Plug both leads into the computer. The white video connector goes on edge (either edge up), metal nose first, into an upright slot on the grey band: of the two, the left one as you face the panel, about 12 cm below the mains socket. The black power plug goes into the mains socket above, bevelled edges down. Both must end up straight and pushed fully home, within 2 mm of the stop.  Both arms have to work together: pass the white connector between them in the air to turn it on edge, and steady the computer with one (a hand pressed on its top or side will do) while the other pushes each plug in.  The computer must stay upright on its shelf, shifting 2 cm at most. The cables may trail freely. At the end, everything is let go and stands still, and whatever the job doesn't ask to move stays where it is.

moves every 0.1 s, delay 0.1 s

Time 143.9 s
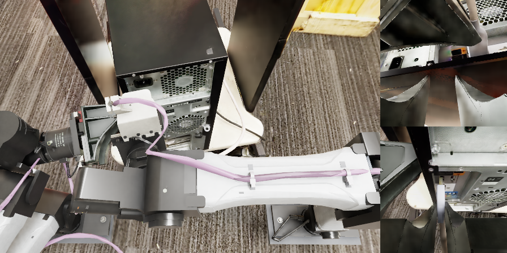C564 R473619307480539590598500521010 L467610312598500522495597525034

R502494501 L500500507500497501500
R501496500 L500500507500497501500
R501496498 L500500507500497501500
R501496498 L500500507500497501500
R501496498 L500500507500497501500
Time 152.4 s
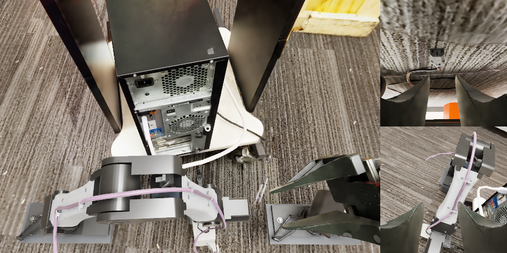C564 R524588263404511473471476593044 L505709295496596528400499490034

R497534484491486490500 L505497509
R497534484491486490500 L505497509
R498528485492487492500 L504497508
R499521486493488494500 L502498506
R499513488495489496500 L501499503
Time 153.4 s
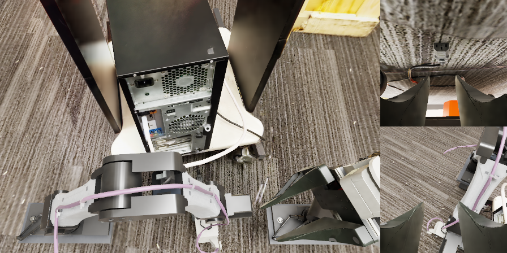C564 R524597259410517460458486590044 L507709297496595530401499490034

hold
hold
hold
hold
hold
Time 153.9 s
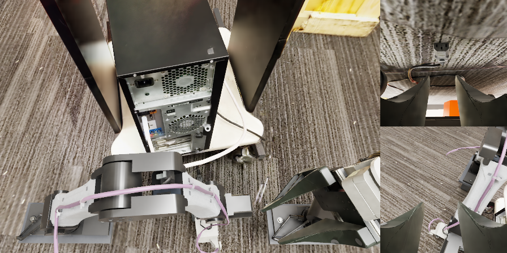C564 R524596258410516459457486589044 L507708297496595530401499490034

hold
hold
L500512502500500500514
L501523504500500500514
L499531504500500500508
L500531504
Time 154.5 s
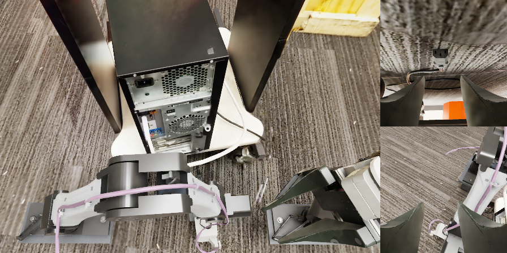C564 R524596259410516459457486589044 L506715298494595529401498489047

L502522502
L503515501
L504507501
L504502501
L504500500
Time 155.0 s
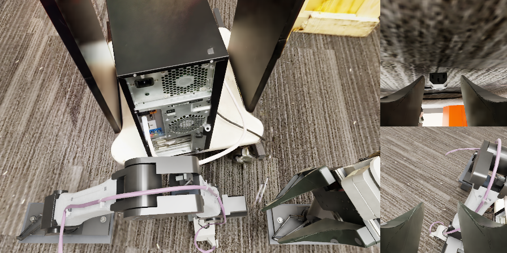C564 R524596259410516459457486589044 L505721299494595529401497489047

L504500500
L504500500
L503500500
hold
hold
hold
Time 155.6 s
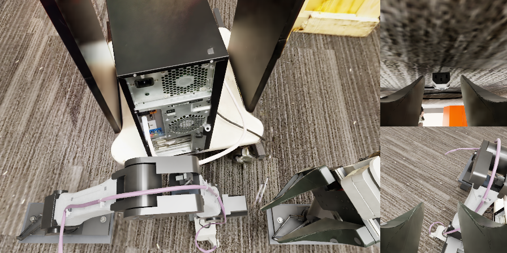C564 R524597259410517459457486589044 L506721299495595530401498490047

hold
hold
L499500500500500500460
L499501500500500501460
L499500500500500501470
L499500500500500501478
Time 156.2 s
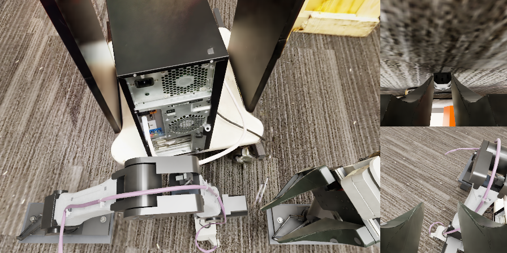C564 R524597259410517459457486589044 L507721299496595530401499490022

L499500500500500500478
L500500500500500500478
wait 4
R498500500 L499489491500500499490
R496500501499499499500 L499477482499501498490
R494501502 L503456468495503491490
R491502503498497498500 L509435456492505484490
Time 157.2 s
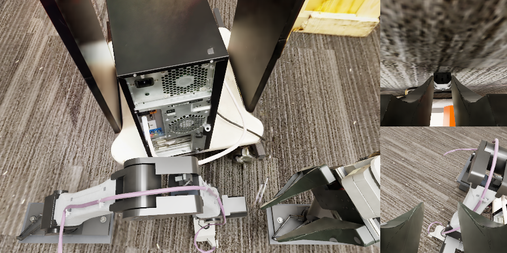C564 R523596259410516460458485589044 L505718297495595530400498492022

R489502504497496497500 L517424452487507477490
R488503504496495497500 L518425452484508474490
R489501502497494498500 L509432457482509475490
R490500501497493498500 L506436460481510475490
R491501501497493498500 L504437464480511475490
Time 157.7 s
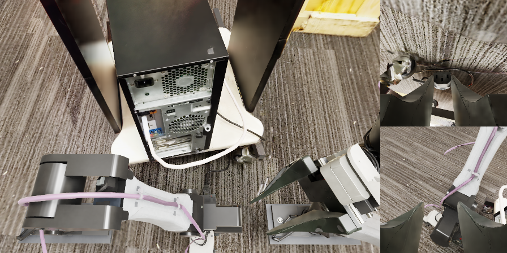C564 R520597262411517458456489589044 L510691283525595515403526499022

R491499501498493499500 L504437465480513475490
R491497501499493501500 L502438467481514475490
R491496501499494501500 L500439468482515474490
R491497501499495501500 L497440470482515474490
R491498502499495500500 L495440471482515474490
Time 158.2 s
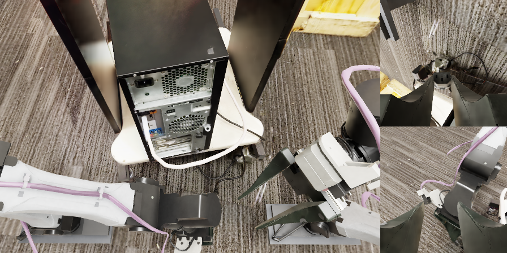C564 R515598264413518454452494588044 L511663273560579488421561502022

R492499501499495500500 L493440470483516474490
R491499502498494500500 L492439469483516474490
R492498502498493502500 L489439470484517474490
R493498502497492502500 L487438471484517474490
R495500500496491503500 L483437472484518474490
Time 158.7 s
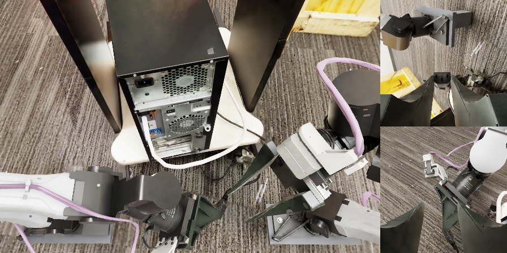C564 R512599266414517451450496587044 L510641266579552468445584499022

R495502498495490503500 L480436472483519475490
R497507496495491502500 L478443474485518478490
R497510494494492500500 L476451475487517482490
R498511494495494499500 L478465478490515488490
R499510494495495498500 L481474482492513491490
